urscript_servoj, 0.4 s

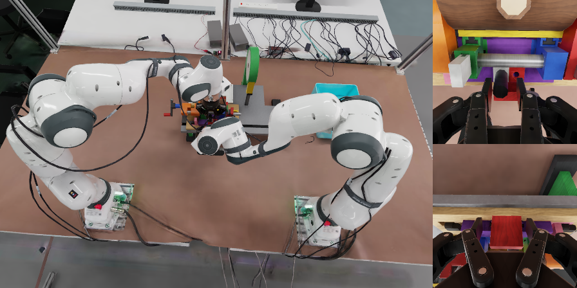R joints 39 23 31 -116 -69 129 -65, 348 24 162, 63 0 -78, -3 100 -2, 64. L joints -36 17 -17 -107 5 123 -57, 383 33 212, -1 0 -100, 4 -100 0, 32. Camera -163 -22 1113, 41 2 -91, 7 -100 1
servoj([0.6743, 0.4058, 0.5406, -2.0170, -1.2043, 2.2517, -1.1373]) # right
rq_move(68) # right
servoj([-0.6233, 0.2971, -0.2955, -1.8673, 0.0905, 2.1467, -0.9965]) # left
rq_move(163) # left

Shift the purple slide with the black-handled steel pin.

servoj([0.6690, 0.4174, 0.5358, -2.0153, -1.2179, 2.2763, -1.1308]) # right
servoj([-0.6225, 0.2859, -0.2954, -1.9066, 0.0939, 2.1825, -1.0012]) # left
rq_move(164) # left
